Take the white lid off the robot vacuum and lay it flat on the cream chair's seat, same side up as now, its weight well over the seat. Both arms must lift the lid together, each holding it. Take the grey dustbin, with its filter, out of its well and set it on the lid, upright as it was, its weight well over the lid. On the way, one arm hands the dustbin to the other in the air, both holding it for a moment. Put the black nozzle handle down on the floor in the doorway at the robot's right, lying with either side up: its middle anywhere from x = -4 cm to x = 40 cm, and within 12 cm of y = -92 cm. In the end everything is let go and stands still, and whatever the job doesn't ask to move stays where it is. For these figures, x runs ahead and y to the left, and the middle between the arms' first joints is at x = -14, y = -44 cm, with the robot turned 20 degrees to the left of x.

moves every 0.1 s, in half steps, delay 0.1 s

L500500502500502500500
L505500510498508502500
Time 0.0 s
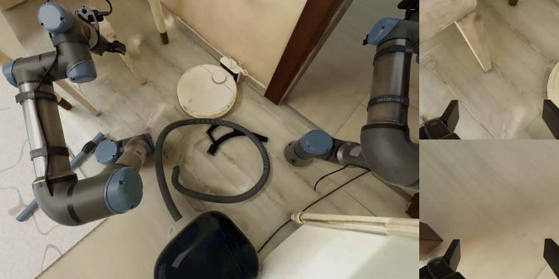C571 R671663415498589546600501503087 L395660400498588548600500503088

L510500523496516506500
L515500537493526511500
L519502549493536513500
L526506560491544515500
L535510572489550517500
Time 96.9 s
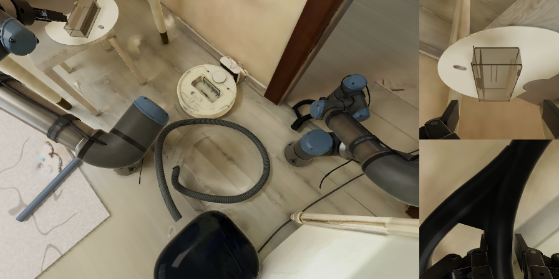C571 R649751371500600500508500400031 L356627410508570571401500511088

R502504496
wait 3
R500506500
R500510500
R500512500
R500510500
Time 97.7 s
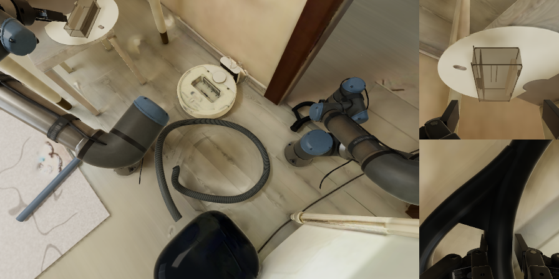C571 R650754370500600500507500400031 L356627410508570571401500511088

R500510500
R500510500
R502508500
R502508500
R500506500
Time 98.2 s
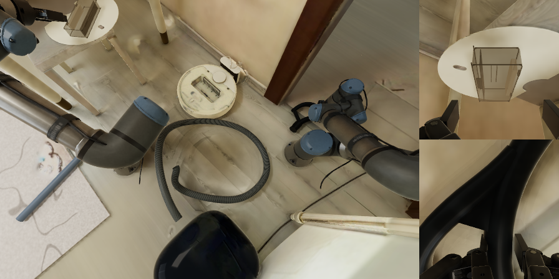C571 R650756370500600500507500400031 L356627410508570571401500511088

R500506500
R500506500
R500508500
R500506500
R500506500
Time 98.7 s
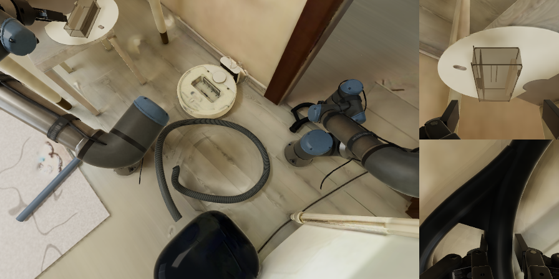C571 R650757370500600500507500400031 L356627410508570571401500511088

R500506500
R500506500
R500506500
R500506500
R500506498
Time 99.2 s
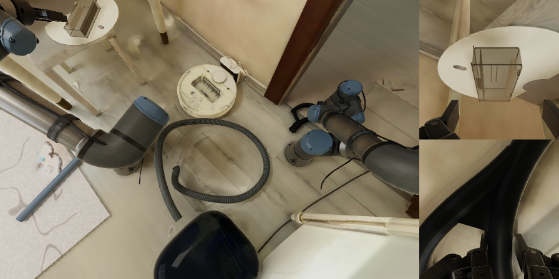C571 R650758370500600500507500400031 L356627410508570571401500511088

hold
hold
hold
hold
R500498502498502500527
R500498502498502500527
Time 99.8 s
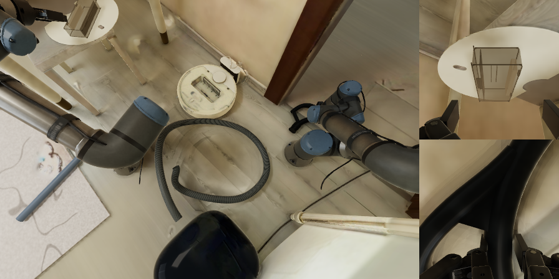C571 R650759370500600500507500400031 L356627410508570571401500511088

R500474502498502500527
R500450500500500500518
R500410502500500500536
R500390500500500500529
R500376502500500500528
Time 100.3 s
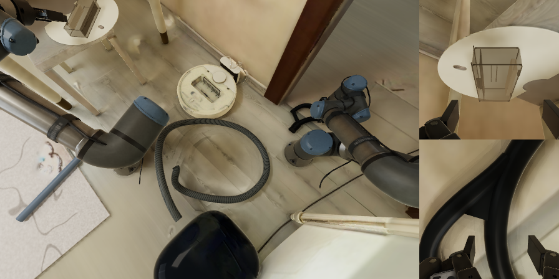C571 R650748370500600499506499400065 L356627410508570571401500511088

R500376500502500500515
R500422502
R500466500
hold
hold
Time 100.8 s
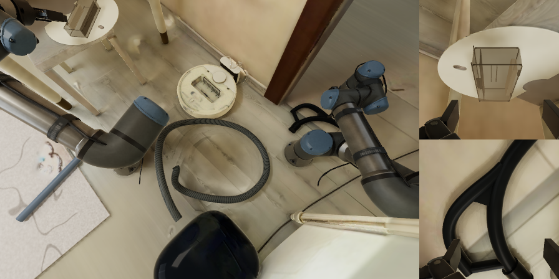C571 R650730370500600500506500400087 L356627410508570571401500511088

hold
hold
hold
hold
hold
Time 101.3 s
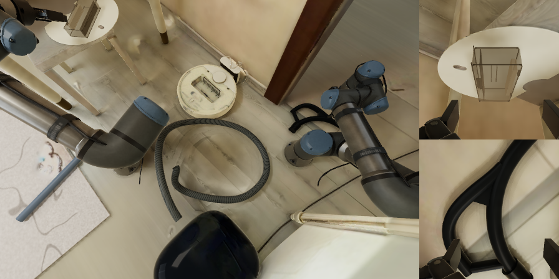C571 R650730370500600500506500400087 L356627410508570571401500511088

hold
hold
hold
hold
hold
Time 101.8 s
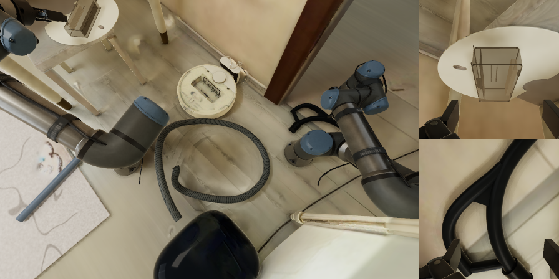C571 R650730370500600500506500400087 L356627410508570571401500511088

done
